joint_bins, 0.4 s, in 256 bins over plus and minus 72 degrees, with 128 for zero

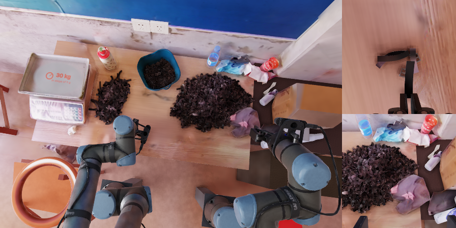R joints -72 -54 -111 -78 83 16, 372 -329 425, 49 -1 -87, -1 -100 0, 87. L joints -78 -76 -141 -51 91 112, 333 208 80, 0 0 -100, -98 18 0, 8. Camera 210 3 1254, 21 3 -98, 13 -99 0

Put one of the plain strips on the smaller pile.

128 128 128 128 128 128 255 132 124 132 127 128 124 1
